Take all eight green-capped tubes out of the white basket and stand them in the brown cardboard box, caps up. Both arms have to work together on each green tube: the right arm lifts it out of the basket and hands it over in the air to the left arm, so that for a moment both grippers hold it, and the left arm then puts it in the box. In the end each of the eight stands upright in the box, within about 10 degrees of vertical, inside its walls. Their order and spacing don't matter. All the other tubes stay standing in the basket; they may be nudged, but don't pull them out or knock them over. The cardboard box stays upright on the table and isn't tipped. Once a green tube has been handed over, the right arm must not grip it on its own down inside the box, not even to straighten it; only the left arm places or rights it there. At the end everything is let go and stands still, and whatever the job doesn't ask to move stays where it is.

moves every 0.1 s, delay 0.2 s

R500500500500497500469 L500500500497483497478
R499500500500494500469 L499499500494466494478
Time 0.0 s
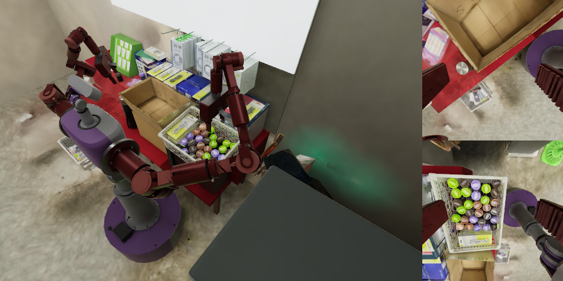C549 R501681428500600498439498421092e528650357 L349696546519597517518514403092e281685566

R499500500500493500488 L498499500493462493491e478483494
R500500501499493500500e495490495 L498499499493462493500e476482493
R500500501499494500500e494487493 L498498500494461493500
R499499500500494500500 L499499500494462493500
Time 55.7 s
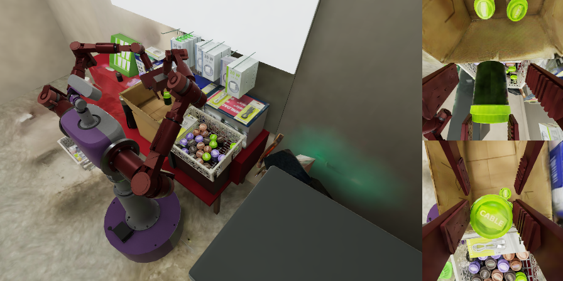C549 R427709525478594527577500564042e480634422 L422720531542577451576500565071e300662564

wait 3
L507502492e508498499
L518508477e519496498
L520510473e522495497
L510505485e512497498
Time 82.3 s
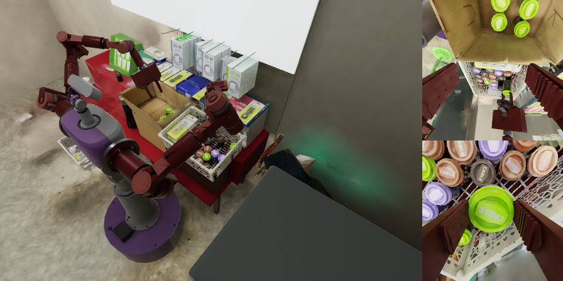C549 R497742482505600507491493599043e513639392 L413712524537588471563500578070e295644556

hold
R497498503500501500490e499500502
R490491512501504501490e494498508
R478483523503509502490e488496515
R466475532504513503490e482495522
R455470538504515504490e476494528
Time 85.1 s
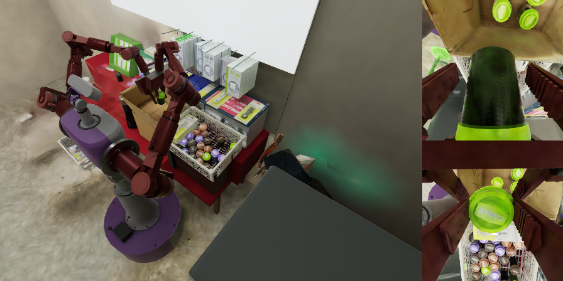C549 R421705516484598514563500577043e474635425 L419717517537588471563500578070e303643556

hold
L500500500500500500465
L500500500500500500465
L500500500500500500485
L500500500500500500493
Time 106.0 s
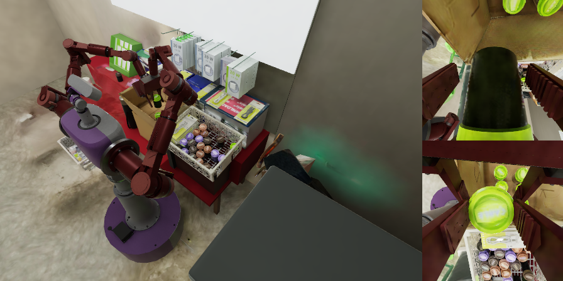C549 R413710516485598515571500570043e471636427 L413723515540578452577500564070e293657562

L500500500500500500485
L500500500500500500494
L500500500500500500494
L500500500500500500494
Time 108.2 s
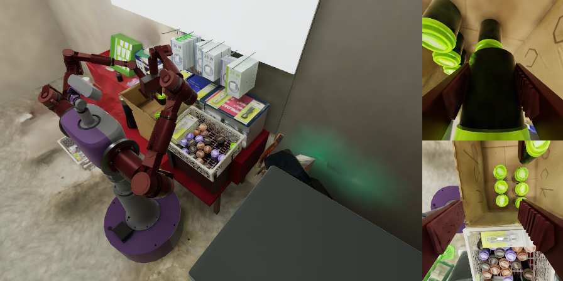C549 R413710516486598515571500570056e470636427 L409756560557576471546500589042e280674565

hold
hold
L501520501e504508502
L501559501e511524505
L498569499e513528505
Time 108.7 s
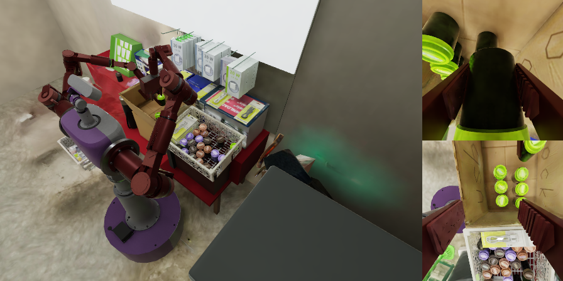C549 R413710516486598515571500570056e470636427 L409760562558576472544499590042e280678565

L497538497e506515502
L499508499
L500500500
hold
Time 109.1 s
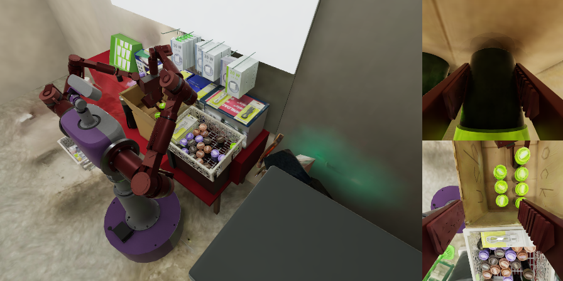C549 R413710516486598515571500570056e471636427 L408778561557577471545500589042e283684566

hold
R502500500501499500500e502500499
R508501501501498499500e505500498
R516502501501496498500e508500497
R524503500502493497500e512499494
R533504499502491496500e516498492
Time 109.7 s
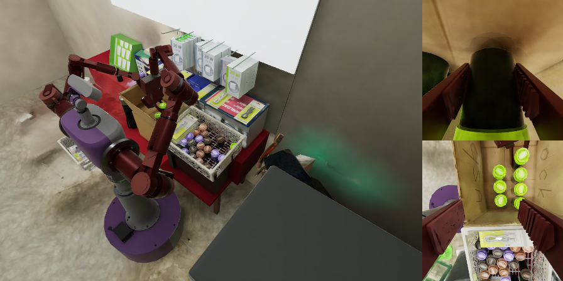C549 R415709516486598516569499572056e472635426 L408778562557577471545500589042e283684566

R540505499502490495500e518499490
R545506497502489495500e521499488
R550508495501487494500e524499486
R554510492501486493500e525500485
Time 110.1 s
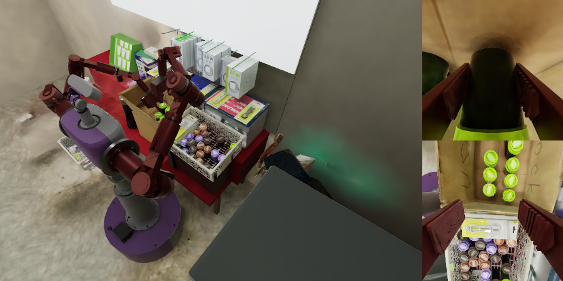C549 R432712516490598517556491582056e480635422 L408778562557577471545500589042e283684566

R557512490501485493500e527500482
R561513486500484493500e528500480
R562514483499483493500e528501478
R562516479499482493500e528502477
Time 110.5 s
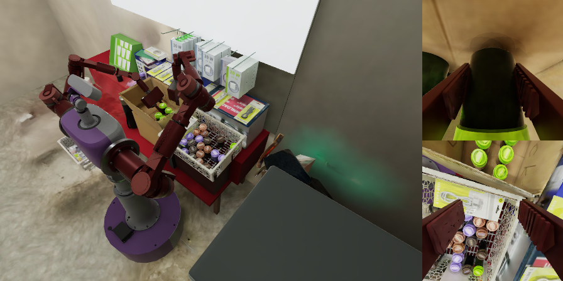C549 R456717511497599517533485593056e491635414 L408778562557577471545500589042e283684566

R561517476498482493500e528503475
R560518473497482493500e527504474
R558520470497482494500e526504473
R555521467496482495500e525505472
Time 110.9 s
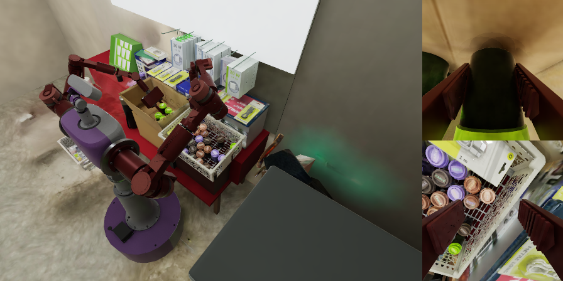C549 R481724501503599514504486599056e502636404 L408778562557577471545500589042e283684566

R551520466495482495500e523506473
R547521465495483496500e521506473
R543521464496484497500e519506473
R538520465496485498500e517506473
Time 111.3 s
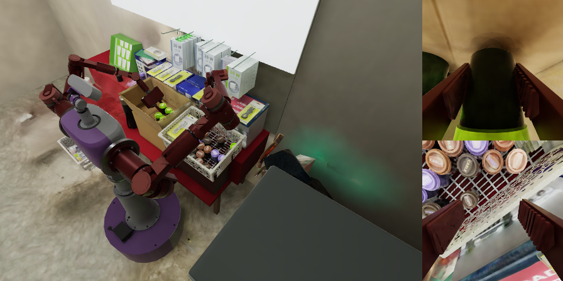C549 R503733487508599509475493597056e512638393 L408778562557577471545500589042e283684566

R533519466495486498500e515506476
R528518468495487498500e512506479
R523516472496488499500e511505480
R519513476497490500500e509504482
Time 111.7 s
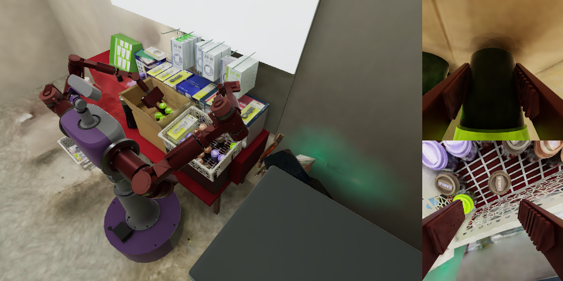C549 R517741473509599504454501589056e518640383 L408778562557577471545500589042e283684566

R515511480498492500500e507503486
R510508485498495500500e505502490
R505504492e503502495
R502502497e501501498
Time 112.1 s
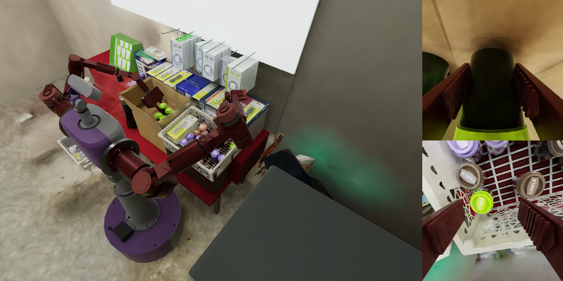C549 R523745465509600502443504582056e521642378 L408778562557577471545500589042e283684566

hold
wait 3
R504515505e502507507
R511544514e505522521
R512551514e506526523
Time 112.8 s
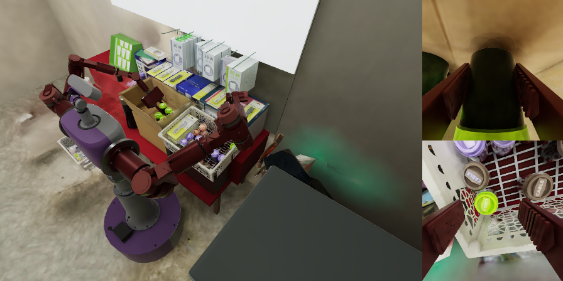C549 R524747464509600502443504582056e522643378 L408778562557577471545500589042e283684566

R505528506e503515512
R501507501
hold
hold
